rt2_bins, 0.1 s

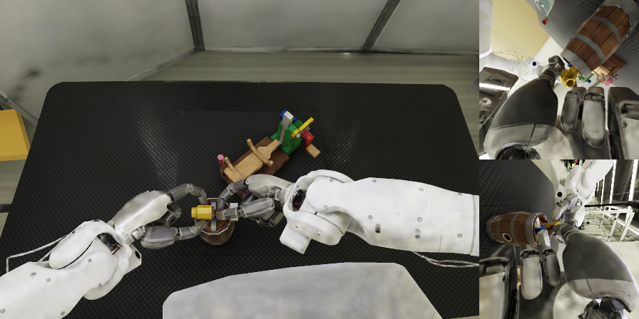R 362 93 148, -35 86 -36, -69 2 73, 19, tips -39 -83 197, -35 -106 196, -18 -77 99, 1 -78 93, 19 -85 82. L 358 129 145, 3 -87 -50, 100 3 0, 34, tips -49 77 197, -46 118 198, -21 74 101, -1 77 95, 18 83 84. Camera 176 52 786, 42 0 -91, 1 -100 0

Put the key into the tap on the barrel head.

0 128 127 128 128 128 128 196 128 128 128 128 128 128 128 128 128 128 128 128 128 128 128 128 129 128 128 128 128 157 128 128 128 128 128 128 128 128 128 128 128 128 128 128 128
